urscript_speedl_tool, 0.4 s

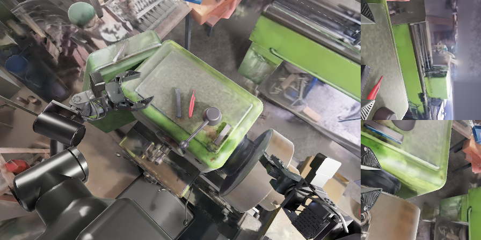R 302 683 77, -2 78 62, 91 27 -31, 28. L -110 660 341, 85 28 45, 47 0 -88, 103. Camera 794, 0 96 30, 100 0 0

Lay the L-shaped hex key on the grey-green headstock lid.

speedl(in_tool([-0.026, 0.254, -0.087, -0.02, -0.06, 0.28]), a=5) # right
rq_move(189) # right
speedl(in_tool([0.000, 0.000, 0.000, 0.00, 0.00, 0.00]), a=5) # left
rq_move(0) # left
